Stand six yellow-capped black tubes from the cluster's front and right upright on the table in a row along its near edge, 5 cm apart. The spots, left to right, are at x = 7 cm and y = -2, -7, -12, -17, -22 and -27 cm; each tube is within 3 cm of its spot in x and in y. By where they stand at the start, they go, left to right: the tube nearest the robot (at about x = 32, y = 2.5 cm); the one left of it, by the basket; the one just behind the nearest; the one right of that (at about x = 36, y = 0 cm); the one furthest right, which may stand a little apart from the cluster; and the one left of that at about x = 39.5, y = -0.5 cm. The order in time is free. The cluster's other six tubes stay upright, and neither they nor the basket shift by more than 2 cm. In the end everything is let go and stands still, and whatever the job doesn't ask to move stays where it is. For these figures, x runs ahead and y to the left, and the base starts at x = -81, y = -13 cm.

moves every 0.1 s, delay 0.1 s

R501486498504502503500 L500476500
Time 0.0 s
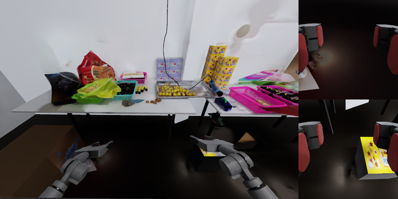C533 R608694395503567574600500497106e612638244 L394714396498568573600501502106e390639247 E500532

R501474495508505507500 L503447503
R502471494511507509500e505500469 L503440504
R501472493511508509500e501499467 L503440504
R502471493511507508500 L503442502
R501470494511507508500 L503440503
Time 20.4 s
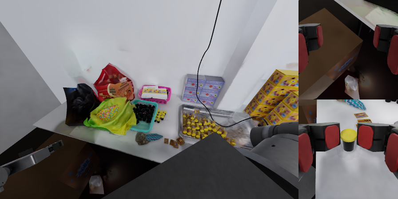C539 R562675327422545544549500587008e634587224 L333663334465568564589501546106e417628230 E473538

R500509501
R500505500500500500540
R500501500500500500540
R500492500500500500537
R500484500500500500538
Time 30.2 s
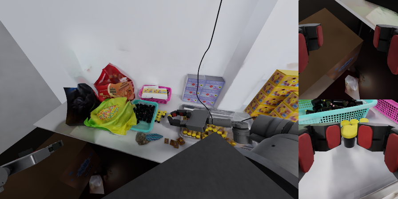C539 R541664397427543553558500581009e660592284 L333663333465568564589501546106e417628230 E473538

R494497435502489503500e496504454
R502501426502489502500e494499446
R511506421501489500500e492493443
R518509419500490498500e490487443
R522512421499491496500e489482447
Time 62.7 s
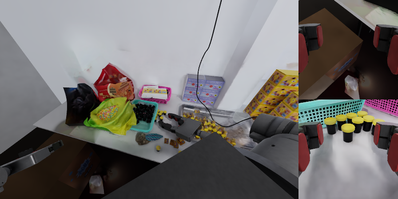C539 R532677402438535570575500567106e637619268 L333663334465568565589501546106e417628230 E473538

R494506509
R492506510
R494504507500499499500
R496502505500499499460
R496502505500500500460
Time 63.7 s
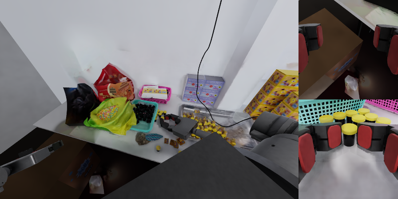C539 R528681407437536569574499567011e634622274 L333663334465568565589501546106e417628230 E473538

hold
R506492493
R513484486
R514468485
R513453487
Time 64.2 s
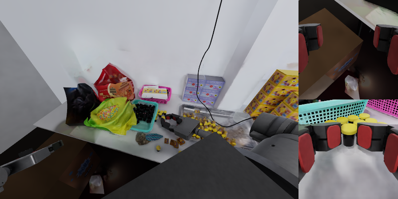C539 R531675404437535569574500567010e637619271 L333663334465568565589501546106e417628230 E473538

R508471493
R502495498
R501503499
hold
hold
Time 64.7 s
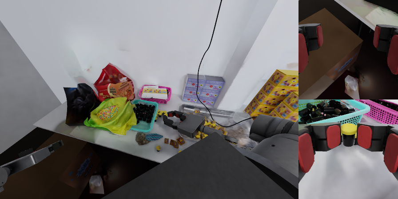C539 R534665402437535569574499567009e645613270 L333663334465568565589501546106e417628230 E473538

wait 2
R500499499e500500499
R500497495502498500500e501498495
R501494488503496501500e503495489
R501492479504494501500e505491485
R502493471505492501500e505489481
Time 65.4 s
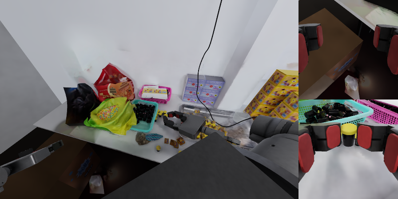C539 R533663397434532568571498570009e646611267 L333663334465568565589501546106e417628230 E473538

R501496461504490500500e505487479
R501500451503488499500e506484478
R502504442502486499500e506483477
R504507435500485499500e505481477
R505509430498485499500e505480478
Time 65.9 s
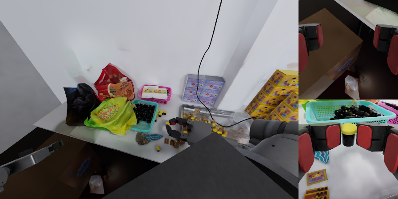C539 R534662372421529553554493584009e648603256 L333663334465568565589501546106e417628230 E473538

R508511429497486498500e504480480
R509511433496488498500e503481482
R509509441495489499500e502484486
R508506455496492499500e502489491
R505503474498496499500e501492493
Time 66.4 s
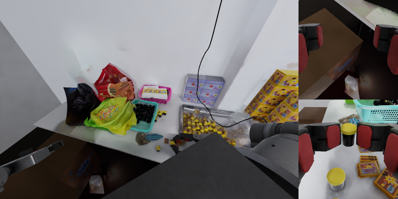C539 R538668338412534531533498594009e650594247 L333663334465568565589501546106e417628230 E473538

R502501491e500497497
hold
hold
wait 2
R500505500
R500511500
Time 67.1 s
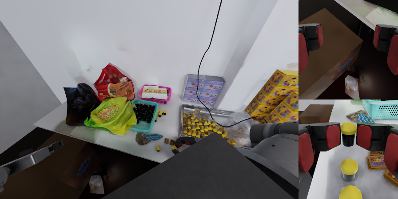C539 R539670333411536529531500595009e650593246 L333663334465568565589501546106e417628230 E473538

R500514500
R500514501
R500510501
R500509501
R500512500
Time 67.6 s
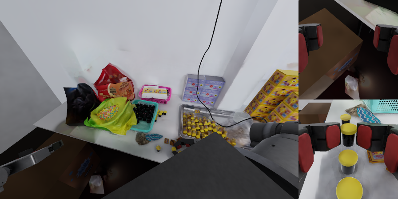C539 R540676334411536529531500595009e648596246 L333663334465568565589501546106e417628230 E473538

R499514500
R499507501
R500505501
R500508500
R500505500500499500540
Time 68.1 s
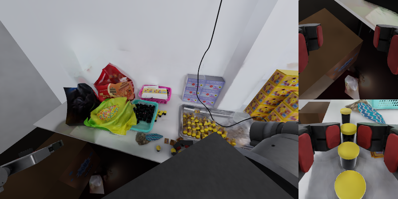C539 R539681334411536529531500595009e647600248 L333663334465568565589501546106e417628230 E473538

R500501500500499500540
R500492500501500500537
R500484500501500500538
R500466499500500500540
R500451500500500500540
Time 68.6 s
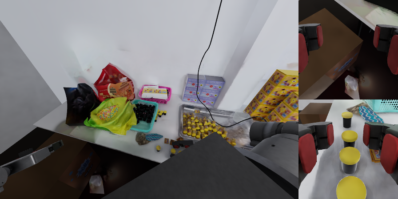C539 R539676334411535529530499595084e648598247 L333663334465568565589501546106e417628230 E473538

R500470500500500500507
R501494499
hold
hold
hold
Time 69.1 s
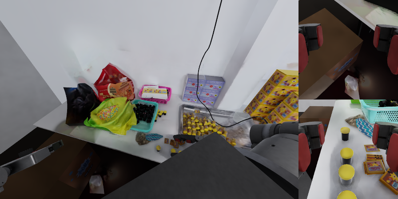C539 R539665334411535529531498595106e651591246 L333663334465568565589501546106e417628230 E473538

hold
R497500509500501501500e500505504
R491499531502505503500e499516513
R484499557503509505500e496527523
R480502578503512506500e493536535
R480506587502513505500e490539544
R482512588501512503500e488537548
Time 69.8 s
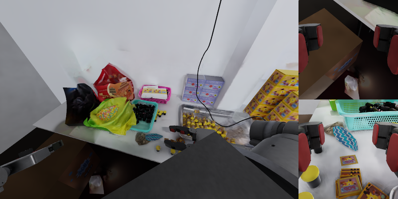C539 R532666360414528543544499590106e649602257 L333663334465568565589501546106e417628230 E473538

R484517582500511501500e486531550
R487519570499509499500e487523545
R492517553498507498500e489516536
R496511532499504499500e493508522
R499504512e497503509
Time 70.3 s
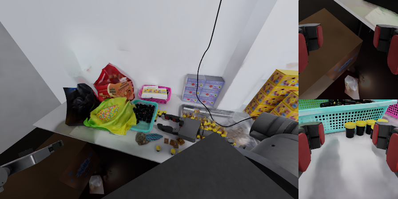C539 R526675396422528556558500581106e643615278 L333663333465568565589501546106e417628230 E473538

R500500502
hold
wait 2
R497502502500500500460
R494504503500500500460
R492506505500500500490
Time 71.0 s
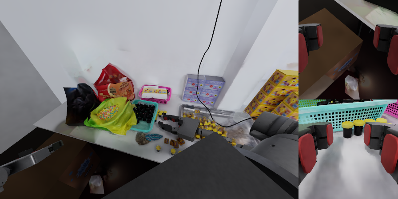C539 R526677398422529556559500581067e642616281 L333663334465568565589501546106e417628230 E473538

R490506506
R493504505500500500512
R492504505
R490505506
R489505507
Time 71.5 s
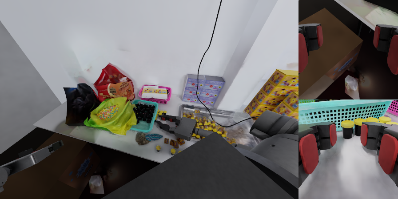C539 R521679401422529556559500581053e639619284 L333663334465568565589501546106e417628230 E473538

R491505506500500500505
R491504506500500500509
R490504507500500500505
R490503507
R491502505
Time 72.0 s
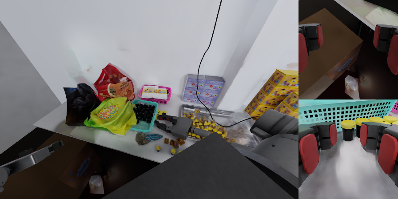C539 R516682404422529556559500581052e635622287 L333663334465568565589501546106e417628230 E473538

R492502505500500500507
R495501503500500500460
R499500501500500500460
R500500500500500500491
hold
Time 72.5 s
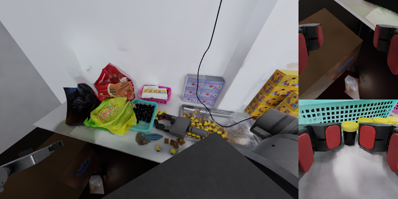C539 R514682406422529556559500581009e633623289 L333663334465568565589501546106e417628230 E473538

hold
hold
R505499497
R510497493
R511497491
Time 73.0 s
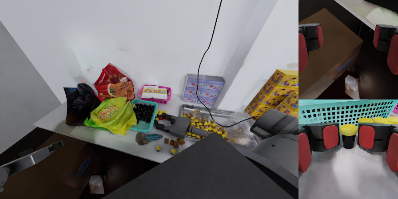C539 R514682405422529556559500581006e633623289 L333663334465568565589501546106e417628230 E473538

R511497492
R510497493
R505498496
R511481492
R520462486
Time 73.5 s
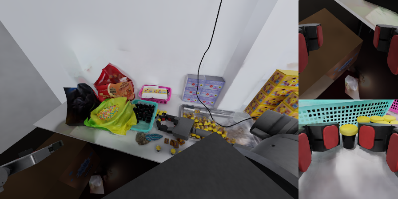C539 R519679401422529556559500581006e638620285 L333663333465568565589501546106e417628230 E473538

R514476491
R504497497
hold
hold
hold
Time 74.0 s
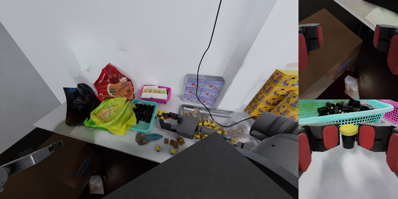C539 R524671399423529557559500581006e644614282 L333663334465568565589501546106e417628230 E473538

R499498493e501499495
R497495474501496501500e502497484
R496493450502492502500e504494471
R496494428502489501500e505489461
R499497414501487501500e505484455
R503501407500486500500e504480455
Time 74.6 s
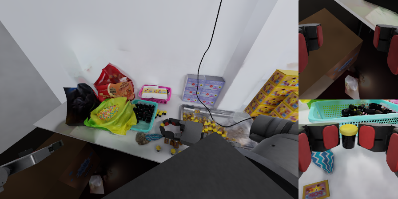C539 R522668374415526547548498588006e646610268 L333663334465568565589501546106e417628230 E473538

R507504410499487498500e503478458
R508506426498489497500e502480467
R505505454498493498500e501488481
R502502482e500495493
R501500497
